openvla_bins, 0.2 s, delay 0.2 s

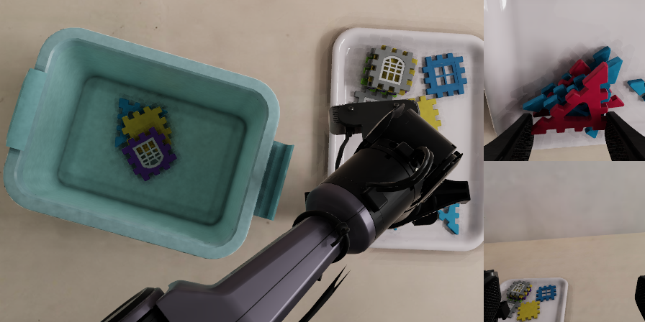R 348 116 523, -8 -98 16, 98 -5 18, 100. L 154 56 706, 10 27 96, 99 -7 -8, 53. Camera 729, 7 -5 -100

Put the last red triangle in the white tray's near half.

128 128 128 128 128 128 255 128 128 128 128 128 128 119
